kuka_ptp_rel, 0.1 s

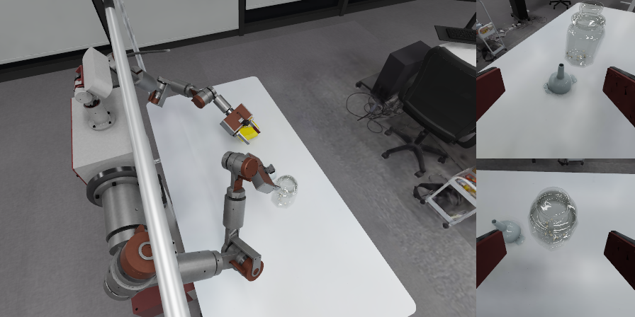R joints 143 -90 -123 -104 9 116 36, 511 -139 244, 62 2 -79, 2 -100 0, 84. L joints -112 -61 145 -114 -33 42 -3, 545 142 202, 45 -73 -51, -85 -53 0, 84. Camera 171 -626 1180, 21 55 -81, 93 -36 0

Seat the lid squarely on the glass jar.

R: PTP_REL {A1 0.02, A2 -0.10, A3 -0.01, A4 -0.21, A5 -0.04, A6 0.19, A7 0.03}
R: GRIP(83.8)
L: GRIP(83.2)
